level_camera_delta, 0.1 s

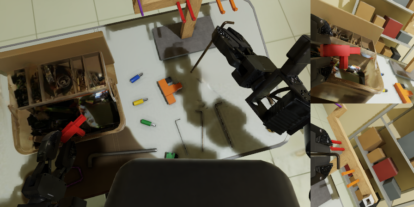R 168 529 309, -38 29 88, 85 48 21, 7. L -254 648 56, 8 40 91, 45 80 -39, 24. Camera 780, 0 97 23, 100 0 0

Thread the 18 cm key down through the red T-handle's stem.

R492489498505501505493 L510494514503505504476
